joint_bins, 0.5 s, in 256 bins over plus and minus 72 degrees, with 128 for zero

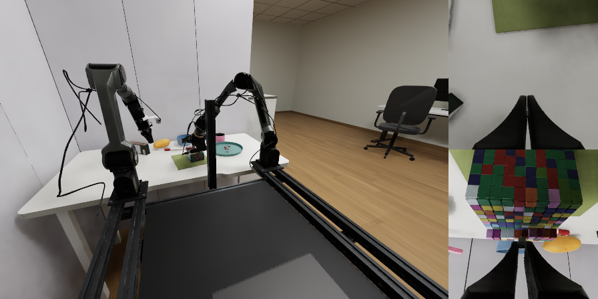R joints 67 111 -54 -81 41 -55, 284 -6 93, 71 9 -70, -13 99 -1, 6. L joints -4 101 -66 -16 60 89, 314 219 135, -1 -25 -97, -100 -5 2, 0. Camera -613 165 442, 85 -34 -39, -37 -93 0

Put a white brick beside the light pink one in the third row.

127 130 127 127 128 128 7 128 128 128 128 128 128 0
